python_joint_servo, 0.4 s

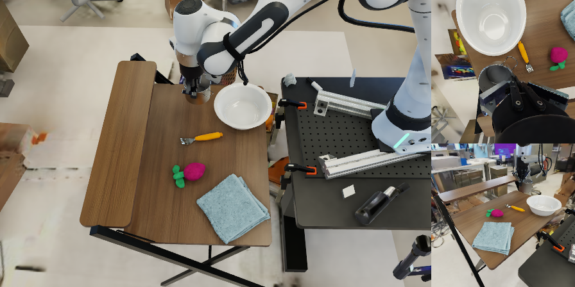R joints -6 34 0 -102 0 137 5, 661 -66 149, 1 0 -100, 19 98 0, 5. Camera 546 689 1057, 3 -53 -85, -100 -6 0
arm.servo_j([-0.105, 0.591, 0.002, -1.775, -0.005, 2.397, 0.082])
arm.gripper.move(0.005)

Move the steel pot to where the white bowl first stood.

arm.servo_j([-0.129, 0.830, -0.004, -1.587, -0.011, 2.434, 0.038])
arm.gripper.move(0.000)
